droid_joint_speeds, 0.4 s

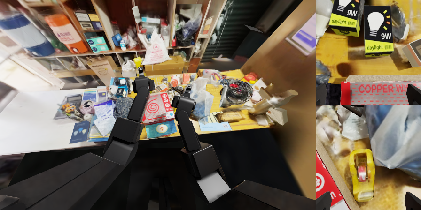R joints -3 -8 20 -102 22 -37 81, 501 -122 144, 49 -19 -85, -36 -93 1, 77. L joints 20 5 -16 86 -7 27 -73, 626 124 157, 57 10 -82, 19 -98 0, 84. Torso joints 30. Base. Camera 220 27 617, 50 0 -86, 0 -100 0

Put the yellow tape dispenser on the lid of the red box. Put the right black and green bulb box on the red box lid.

[-0.13, -0.03, -0.01, 0.25, -0.09, -0.18, 0.05, 0.29, 0.26, 0.04, -0.05, -0.48, 0.20, 0.12, 0.07, 0.20, 0.000, 0.000, 0.000, 0.000]
